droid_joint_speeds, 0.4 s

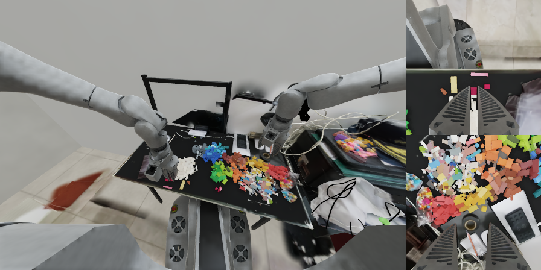R joints 61 -62 -154 -122 -5 -11 60, 311 -326 109, 15 -15 -98, 72 69 0, 69. L joints -50 51 148 -130 28 -24 -48, 179 192 46, 0 0 -100, 22 97 0, 13. Base. Camera -108 25 597, 75 1 -67, 0 -100 -1

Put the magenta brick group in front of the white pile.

[0.00, 0.00, 0.00, 0.00, 0.00, 0.00, 0.00, 0.41, 0.10, 0.02, 0.04, 0.08, 0.14, 0.00, 0.08, 0.93, 0.000, 0.000, 0.000]
